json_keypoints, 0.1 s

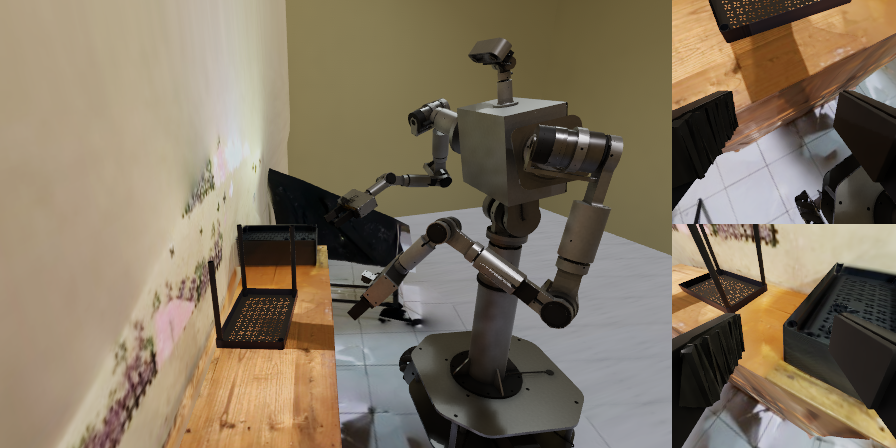R 546 -300 170, 83 37 -42, 40 -92 -2, 61. L 541 221 119, 51 -34 -79, -55 -83 1, 72. Base. Head 0 57. Camera 729 1118 677, -13 -93 -34, -99 14 0
{"right": {"points": [447.4, -344.7, 221.4, 530.1, -263.0, 171.1, 562.8, -337.3, 169.8]}, "left": {"points": [480.5, 262.3, 214.3, 516.1, 182.8, 119.8, 566.7, 259.5, 119.1]}, "base": [0.0, 0.0, 0.000], "head": [0.000, 0.995]}

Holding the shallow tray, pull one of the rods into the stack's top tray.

{"right": {"points": [447.1, -344.5, 221.3, 530.1, -263.4, 171.0, 562.3, -336.6, 169.7]}, "left": {"points": [480.4, 262.3, 214.2, 515.9, 182.8, 119.7, 566.6, 259.3, 119.0]}, "base": [8.5, 4.9, -0.004], "head": [0.000, 0.994]}
